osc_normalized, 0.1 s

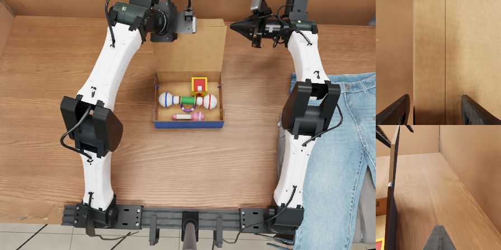R 567 -120 210, 21 96 -18, 98 -22 -2, 0. L 538 59 250, 55 -39 -74, -81 -2 -59, 42. Camera -8 6 910, 33 1 -94, 3 -100 0

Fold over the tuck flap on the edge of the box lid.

[0.000, 0.000, 0.000, 0.000, 0.000, 0.000, 1.00, 0.002, 0.001, -0.005, 0.000, 0.000, 0.000, 0.19]
